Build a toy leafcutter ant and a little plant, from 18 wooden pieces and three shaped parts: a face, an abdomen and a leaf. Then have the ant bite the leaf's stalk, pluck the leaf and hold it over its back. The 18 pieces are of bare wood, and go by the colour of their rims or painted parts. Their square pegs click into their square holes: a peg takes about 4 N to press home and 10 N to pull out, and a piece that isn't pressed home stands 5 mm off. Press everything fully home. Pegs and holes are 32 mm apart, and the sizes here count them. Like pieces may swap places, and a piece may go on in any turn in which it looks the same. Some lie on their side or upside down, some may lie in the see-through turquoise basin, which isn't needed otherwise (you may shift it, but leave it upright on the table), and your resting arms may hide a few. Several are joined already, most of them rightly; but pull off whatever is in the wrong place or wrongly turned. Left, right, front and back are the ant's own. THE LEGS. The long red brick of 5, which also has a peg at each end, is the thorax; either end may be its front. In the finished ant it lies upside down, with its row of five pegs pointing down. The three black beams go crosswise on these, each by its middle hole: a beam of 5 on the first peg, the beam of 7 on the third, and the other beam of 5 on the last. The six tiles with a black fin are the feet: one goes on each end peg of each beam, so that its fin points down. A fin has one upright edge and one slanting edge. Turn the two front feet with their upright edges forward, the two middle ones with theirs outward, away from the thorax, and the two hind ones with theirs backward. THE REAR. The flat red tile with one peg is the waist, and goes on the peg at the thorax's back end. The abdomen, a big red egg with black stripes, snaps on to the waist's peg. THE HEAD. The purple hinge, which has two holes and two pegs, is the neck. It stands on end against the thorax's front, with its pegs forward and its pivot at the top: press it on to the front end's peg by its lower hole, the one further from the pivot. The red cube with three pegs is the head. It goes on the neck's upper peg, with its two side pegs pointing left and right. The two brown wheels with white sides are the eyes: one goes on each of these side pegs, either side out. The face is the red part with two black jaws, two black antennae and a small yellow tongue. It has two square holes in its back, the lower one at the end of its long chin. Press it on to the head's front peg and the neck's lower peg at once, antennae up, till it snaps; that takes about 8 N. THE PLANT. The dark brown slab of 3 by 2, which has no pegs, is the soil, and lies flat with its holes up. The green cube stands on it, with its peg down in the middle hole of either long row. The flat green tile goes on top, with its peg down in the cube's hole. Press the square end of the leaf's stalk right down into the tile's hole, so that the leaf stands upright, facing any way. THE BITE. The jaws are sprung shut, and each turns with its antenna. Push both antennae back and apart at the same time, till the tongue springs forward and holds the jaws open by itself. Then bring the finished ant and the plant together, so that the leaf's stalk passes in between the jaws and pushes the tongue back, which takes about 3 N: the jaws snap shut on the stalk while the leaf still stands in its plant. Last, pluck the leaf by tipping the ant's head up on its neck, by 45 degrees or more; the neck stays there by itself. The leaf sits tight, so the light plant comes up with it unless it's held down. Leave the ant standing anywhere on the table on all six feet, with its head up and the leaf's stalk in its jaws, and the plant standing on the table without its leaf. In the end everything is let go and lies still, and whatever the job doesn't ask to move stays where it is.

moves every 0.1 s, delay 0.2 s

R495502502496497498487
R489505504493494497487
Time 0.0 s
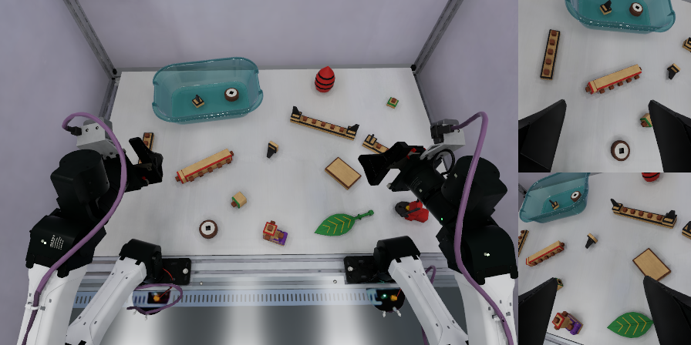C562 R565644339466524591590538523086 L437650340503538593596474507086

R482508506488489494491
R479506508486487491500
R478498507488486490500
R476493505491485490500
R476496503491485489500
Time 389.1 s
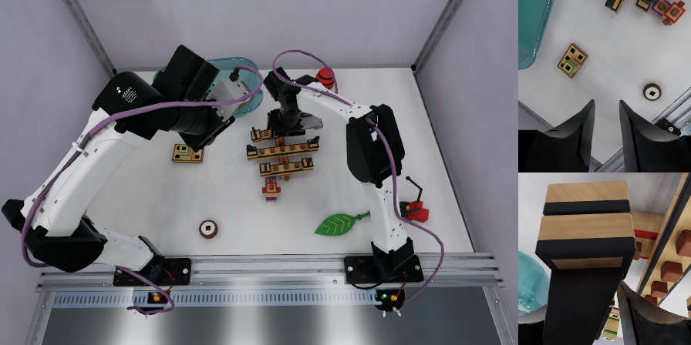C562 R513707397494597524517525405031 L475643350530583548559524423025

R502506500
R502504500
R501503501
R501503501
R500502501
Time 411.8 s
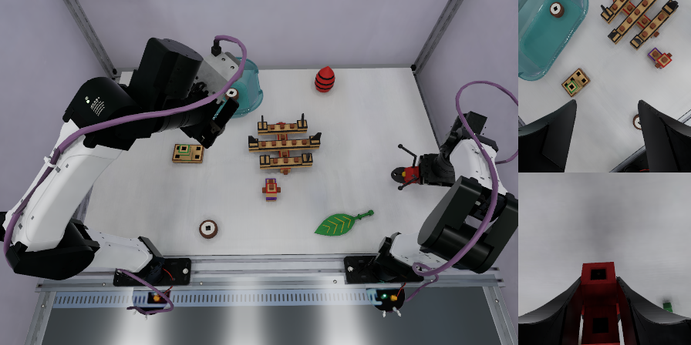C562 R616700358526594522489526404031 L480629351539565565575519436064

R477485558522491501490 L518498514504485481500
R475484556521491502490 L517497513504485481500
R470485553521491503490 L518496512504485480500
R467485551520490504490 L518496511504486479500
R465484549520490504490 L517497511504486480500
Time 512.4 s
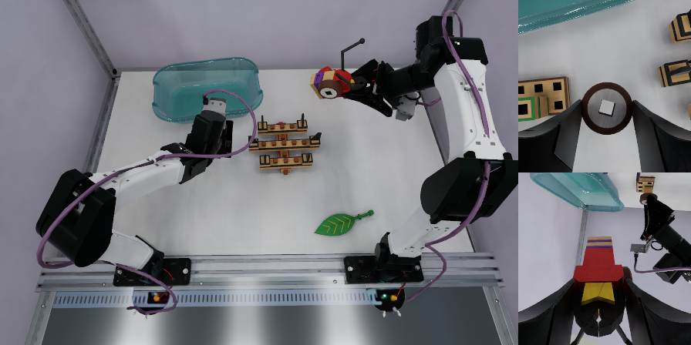C562 R555643386439572532473520406044 L471694376510557581599501488051

L484531465501497497490
L485532470501497498490
L489525477501497498490
L493522485502497497490
L497518492502497497490
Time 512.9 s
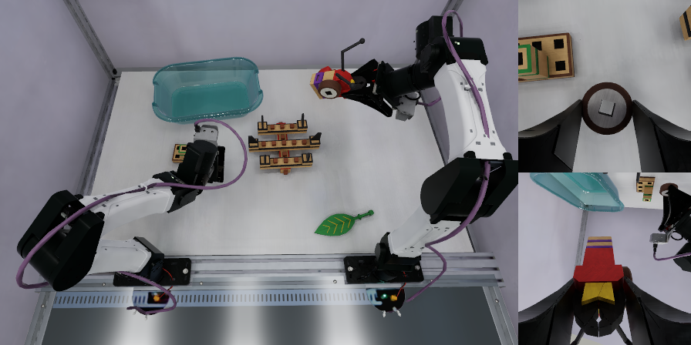C562 R555643386439572532473520406044 L466705365509559580599502488051

L497520494502497497490
L497523494
L496522492
L496518493500498499490
L497515493
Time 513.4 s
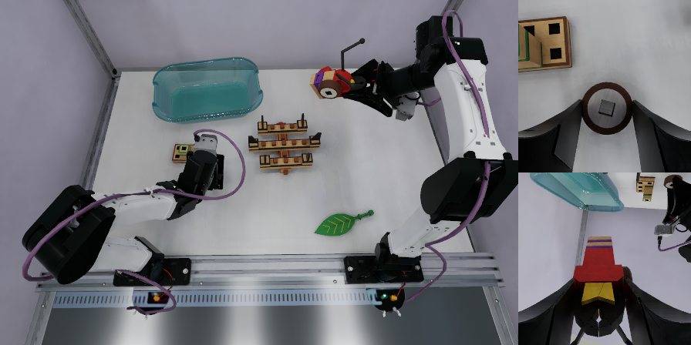C562 R555643386439572532473520406044 L466711365509557581599501488051

L497514493
L495516491
L495517490
L495514490
L495510491
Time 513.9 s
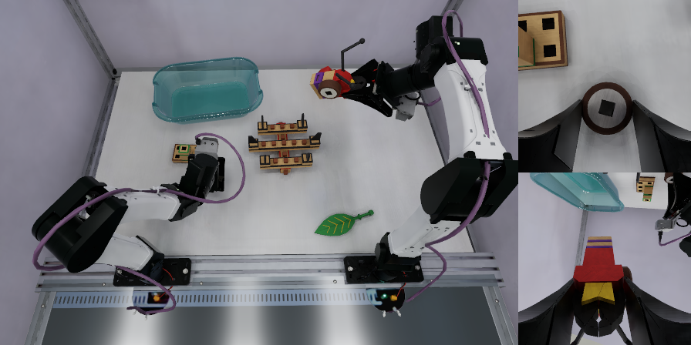C562 R555643386439572532473520406044 L466714365509557582599500488051

L495507491
L495507490
L494508490
L494508490
L494508490498498500490
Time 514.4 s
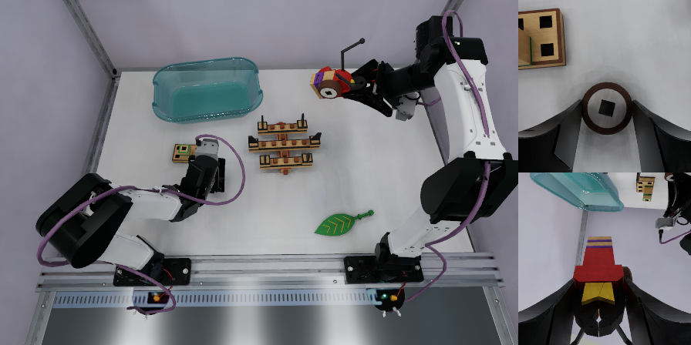C562 R555643386439572532473520406044 L466714365510556582599500488051

L494509489498498501490
L494509489498498501490
L494509490498498501490
L493509490498498500490
L493509490498498500490
L493509490498498500490
L494509489
L494509489
L494507491
L496505493
L496504493
L496504493
L496504493
L496504493
L496504493
L496504494
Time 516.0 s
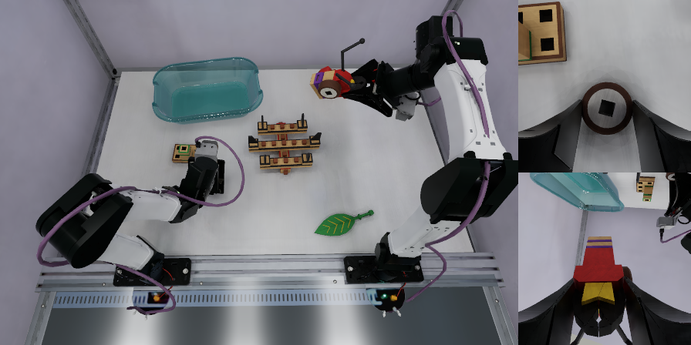C562 R555643386439572532473520406044 L466716364509557582599500489051

L497503495
L497503496
L497503496
L499502498
L500500500500500500490
L500500500500500500522
L500500500500500500522
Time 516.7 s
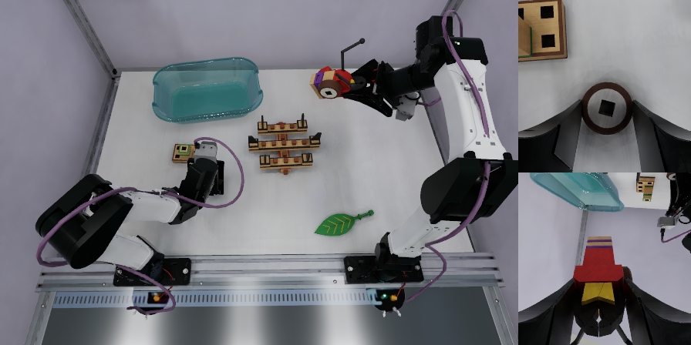C562 R555643386439572532473520406044 L465716364509557582599499490051

L500500500500500500519
hold
hold
hold
hold
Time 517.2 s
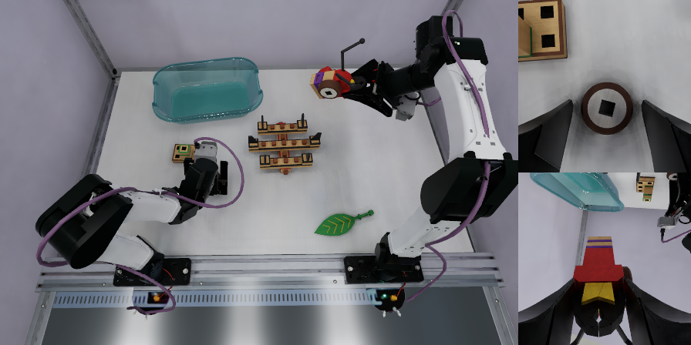C562 R555643386439572532473520406044 L465716364509557582599499490072

L500487492
L499474485502500499500
L499466480499500500500
L497466478496499502500
L497479487487499508500
L502485497481500511500
L503494505476501513500
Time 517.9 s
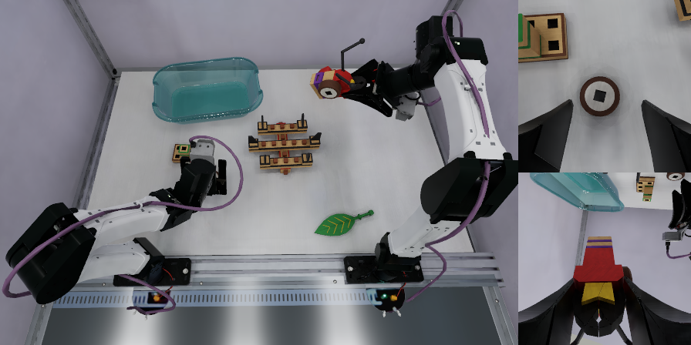C562 R555643386439572532473520406044 L468702359511556582599498488072

L502504505473502513500
L498513502470503513500
L497514499469504512500
L498509497469504510500
L498505496470504508500
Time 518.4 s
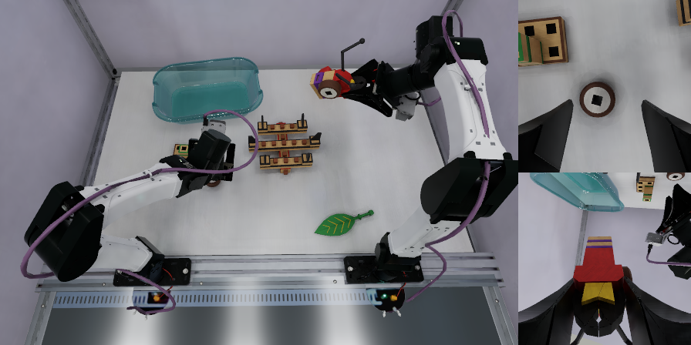C562 R555643386439572532473520406044 L470701365503575566599506489072

L496503494470504507500
L494502491469504507500
L493502489468503506500
L492500487468502505500
L491499485467501503500
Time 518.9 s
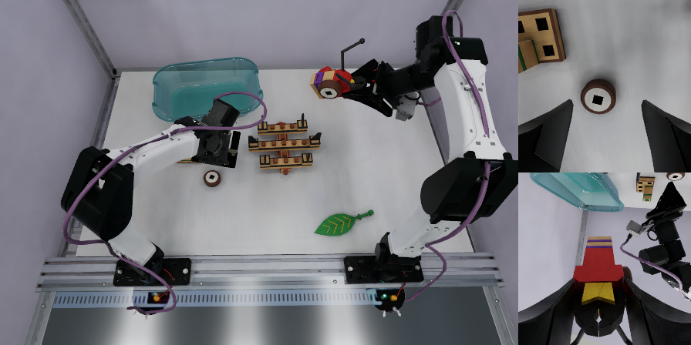C562 R555643386439572532473520406044 L470702369497591541599509487072

L490497484467501502500
L490494482467500501500
L490493480467500500500
L490491477466499500500
L489491475465498499500
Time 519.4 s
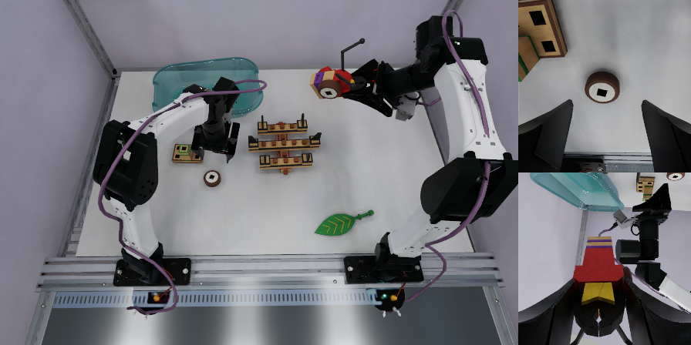C562 R555643386439572532473520406044 L469701371495600508599506488072

L490498474470498499500
L492503472476499499500
L493505472482500499500
L497504477486501498500
L496506479487501499500
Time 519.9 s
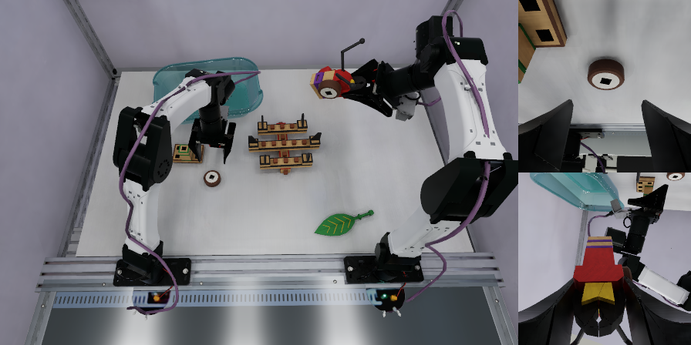C562 R555643386439572532473520406044 L467703369496599488600503491072

L495508479487501499500
L494511479487501500500
L494511480487501499500
L495509482488500499500
L495506484490500499500
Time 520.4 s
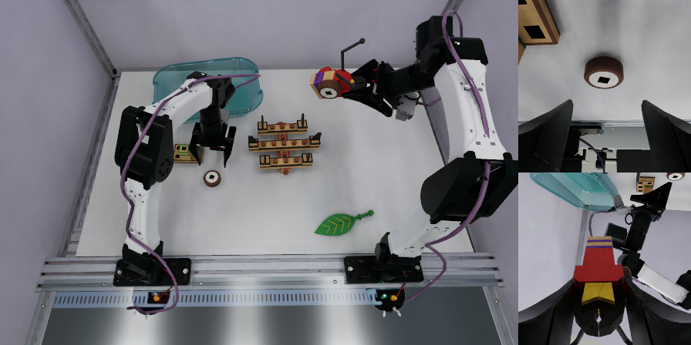C562 R555643386439572532473520406044 L467705367496599483600503491072

L496503485491500499500
L496501486491501499500
L496501486491501499500
L497501486491501499500
L497500486492501499500
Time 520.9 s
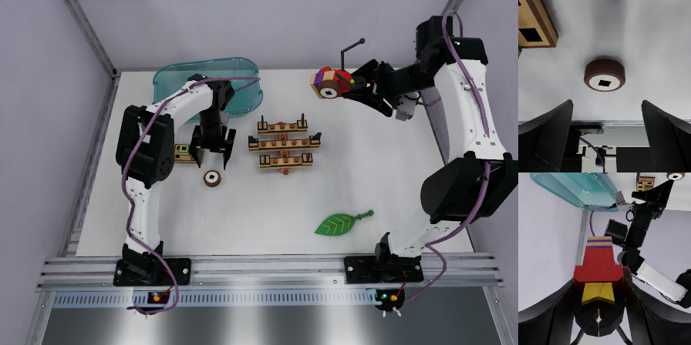C562 R555643386439572532473520406044 L467707367496598482600502491072

L497500486491501499500
L496500486492501499500
L497500486492501499500
L496500486491501499500
L496500486491501499500
L496500486491501499500
L496500486491500499500
L496500486491500499500
L496500486492500499500
L497499487493501500500
L497498487493501500500
L497498487493501500500
L497498487493501500500
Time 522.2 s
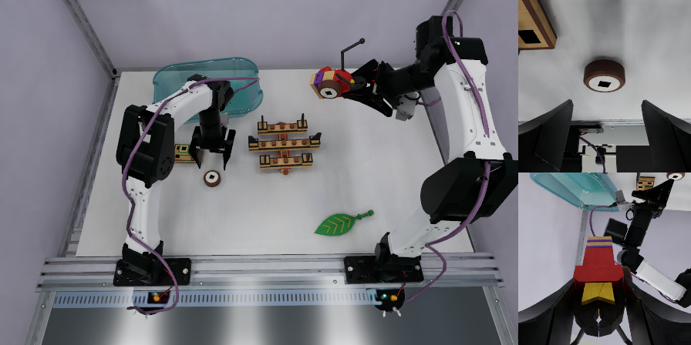C562 R555643386439572532473520406044 L466707366497598480600501491072

L497498487493501500500
L497498487493501500500
L497499488494500500500
L497499491495500500500
L498500494497500500500
L498501497
L498501498
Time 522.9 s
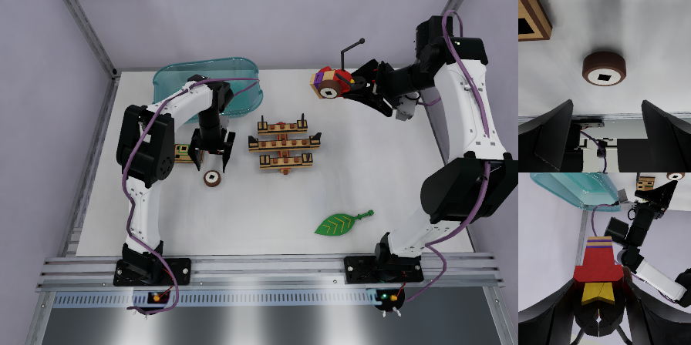C562 R555643386439572532473520406044 L466707364497597476600500490072

L498510496
L498517495
L498522495
L500520500
L501518504
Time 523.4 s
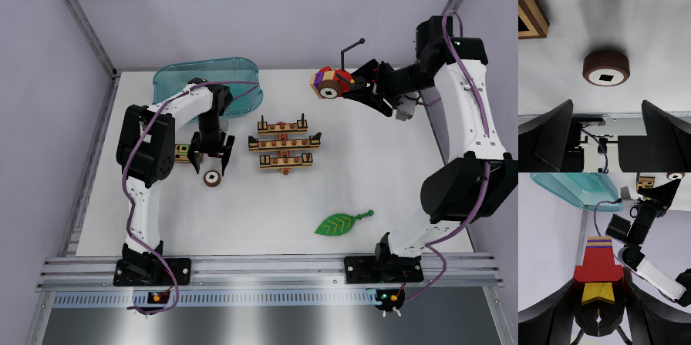C562 R555643386439572532473520406044 L465710361496596473599501490072

L502515505
L502514504
L501514503
L501513503
L501512503
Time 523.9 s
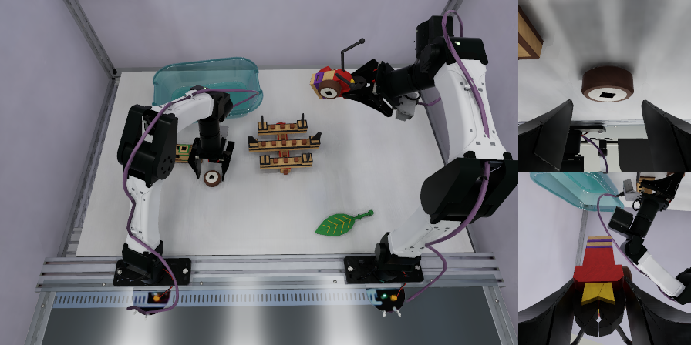C562 R555643386439572532473520406044 L465715360496596473599501490072

L501511503501499499500
L501509503
L501506503
L501504503
L501503503
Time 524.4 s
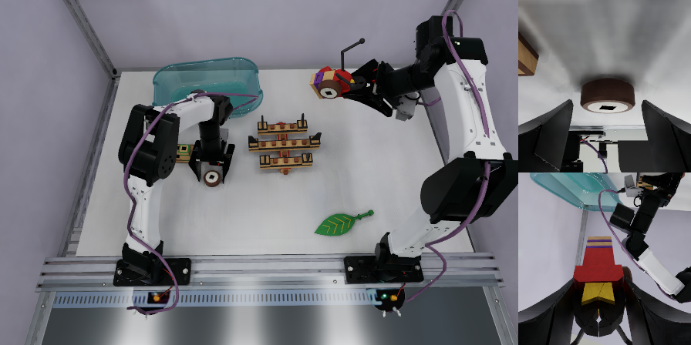C562 R555643386439572532473520406044 L465717360497596473600501490072

L501503503
L501503503
L500503503
L501503503
L500503502
L500502501
L500502501
L500502501
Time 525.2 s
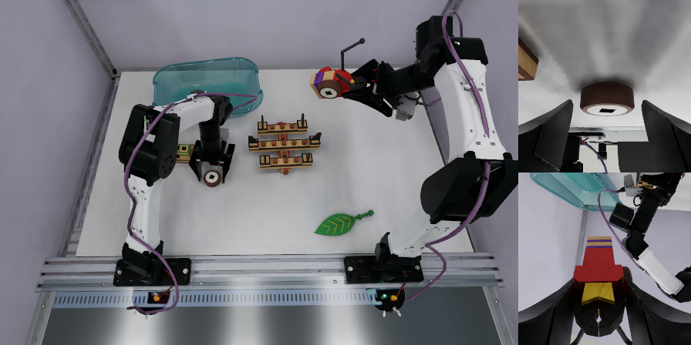C562 R555643386439572532473520406044 L465718361497596474600500490072

L500502501
L500502501
L500502501
hold
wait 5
L500500500500500500466
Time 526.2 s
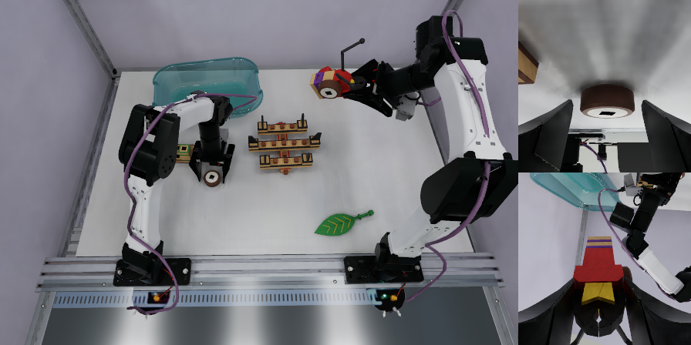C562 R555643386439572532473520406044 L465718361497597474600500490072

L500499500500500500466
L500499500500500500475
L500499500500500501487
L500499500500500500487
L500499500500500500487
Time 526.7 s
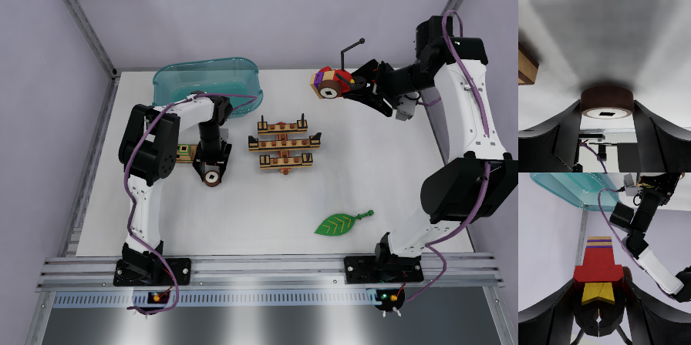C562 R555643386439572532473520406044 L465718361497597474600500490052

L501477502502500500490
L502455504504500499490
L509444500505494499490
L516437499507489499490
L525448493508482499490
L530464488507477499490
L535480485505474499490
L535490482504472499490
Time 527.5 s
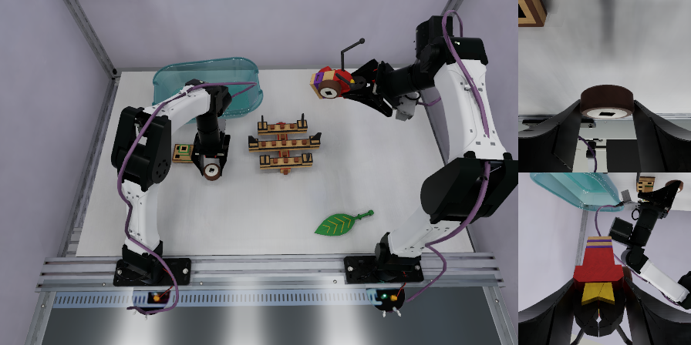C562 R555643386439572532473520406044 L469705360500598478600500502052

L535494484504471498490
L536494487506470498490
L537491490507470497490
L537489492507469496490
L537488492505469495490
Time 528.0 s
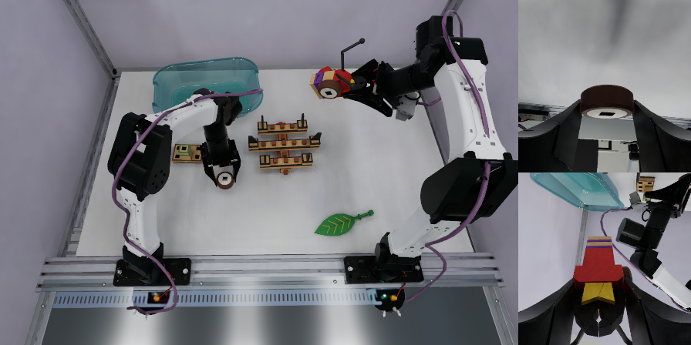C562 R555643386439572532473520406044 L479707352504598479595503532052

L536489492504469495490
L535489491503469494490
L534489490503470494490
L533487490502470494490
L533486491502470493490
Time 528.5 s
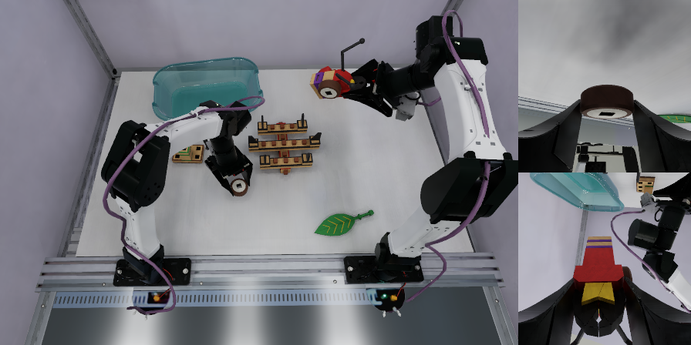C562 R555643386439572532473520406044 L489707347512598483579501561052

L532492490500469493490
L530498489498469494490
L524507494499476495490
L519511500500484496490
L515511505502490495490
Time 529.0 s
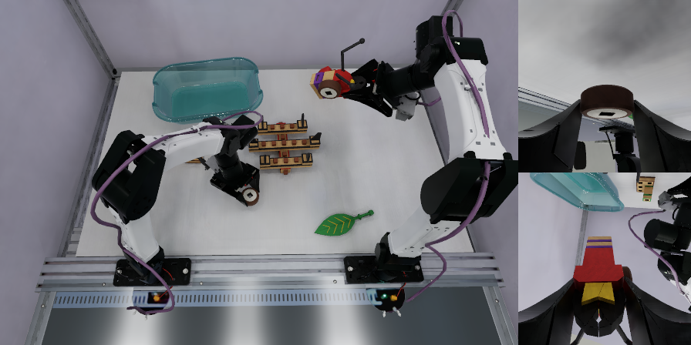C562 R555643386439572532473520406044 L497710340518597484556503583052

L513506507503494496490
L510508504502496497490
L509509503501498498490
L507510500
L507510500
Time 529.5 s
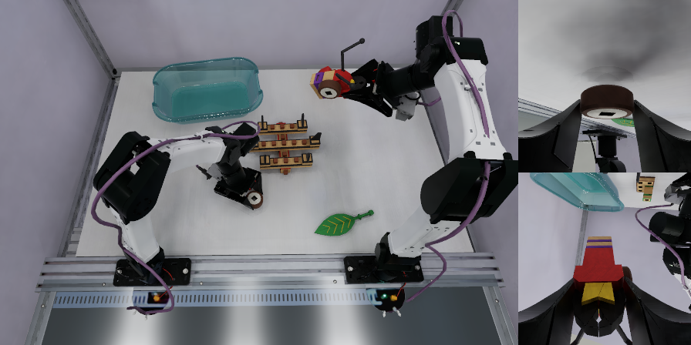C562 R555643386439572532473520406044 L499714341522597487549501587052

L506508500
L507507500500499499490
L507507500
L506506499
L506503499
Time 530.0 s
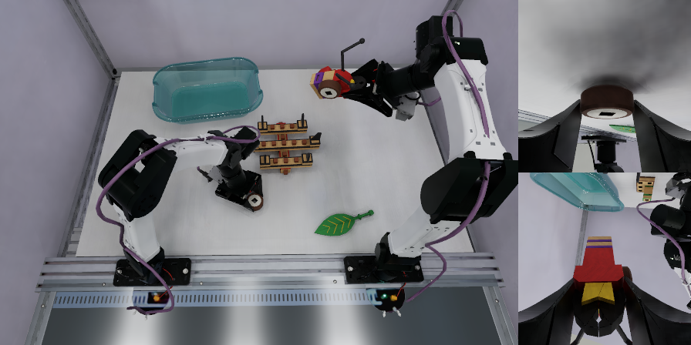C562 R555643386439572532473520406044 L499718341521597486549502587052

L506502499
L506502499
L505502499
L505501499
L505501499
L505502499
L505502499
L505502499
L505502499
L505502499
L505502499
L503501499
L500500500
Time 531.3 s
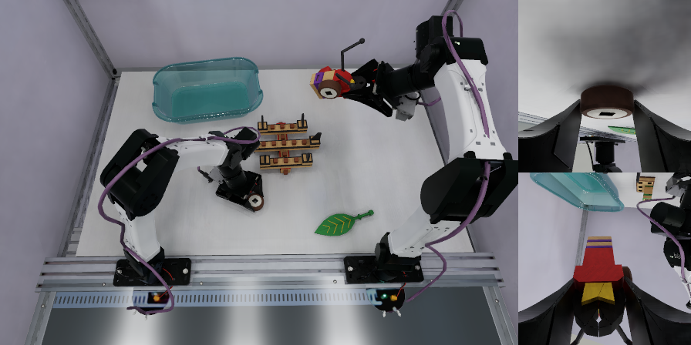C562 R555643386439572532473520406044 L499718341522597486548502588052

L500500500500500500521
L500500500500500500521
L500500500500500500519
hold
hold
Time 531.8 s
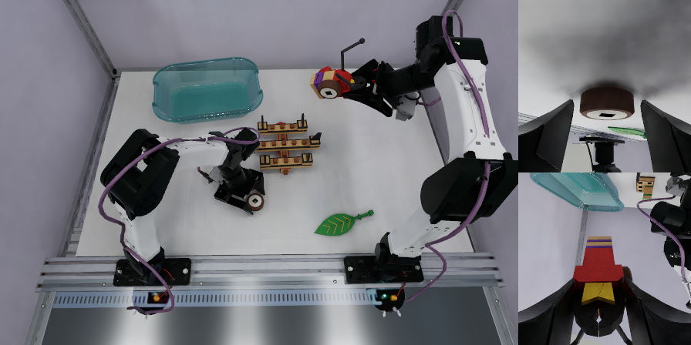C562 R555643386439572532473520406044 L499719341522597486548502588071

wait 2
L499476504502501499500
L498454508503501497500
L498442508505506497500
L499434509508512496500
L499451505509518497500
L496471498508523500500
